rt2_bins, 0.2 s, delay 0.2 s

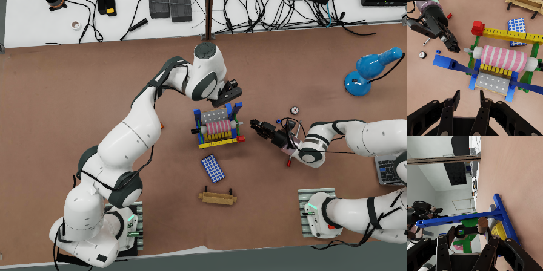R 430 -188 133, 59 80 -12, -16 -3 -99, 64. L 534 -44 243, -17 -26 -95, -36 92 -18, 45. Camera 237 72 1203, 14 -1 -99, -7 -100 0

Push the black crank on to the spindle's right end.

0 128 129 128 128 128 129 187 128 127 127 127 127 128 125
